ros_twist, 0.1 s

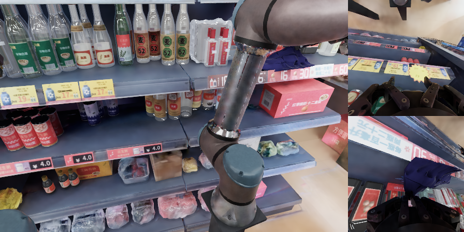R 337 -788 721, 80 27 -53, -31 95 2, 9. L 367 361 724, 50 0 -87, 0 100 0, 88. Camera -311 30 929, 79 -29 -54, -34 -94 0

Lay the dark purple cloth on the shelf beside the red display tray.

right_twist: {linear: {x: -0.001, y: -0.197, z: -0.071}, angular: {x: -0.06, y: 0.07, z: -0.09}}
right_gripper: {position: 0.000}
left_twist: {linear: {x: 0.000, y: 0.000, z: 0.000}, angular: {x: 0.00, y: 0.00, z: 0.00}}
left_gripper: {position: 0.088}
